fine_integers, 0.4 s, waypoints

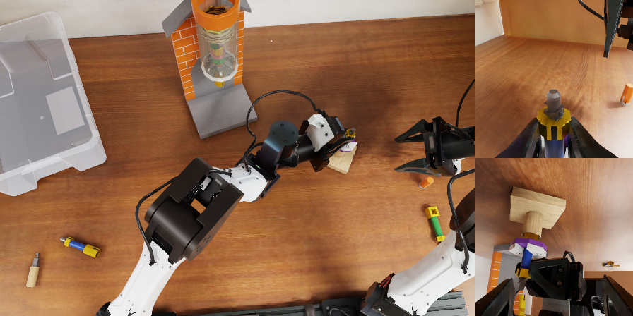R 305 -338 134, 16 69 -71, -98 20 -3, 60. L 366 -240 105, 26 -96 -11, -96 -26 5, 19. Camera 23 29 893, 37 -3 -93, -8 -100 0
30472,-33760,13409,-15541,18892,6163,6024,36650,-24020,10517,15061,-10941,13001,1918

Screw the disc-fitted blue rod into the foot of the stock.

30466,-33754,13408,-15539,18896,6172,6116,36573,-23908,13622,14498,-10886,13578,636
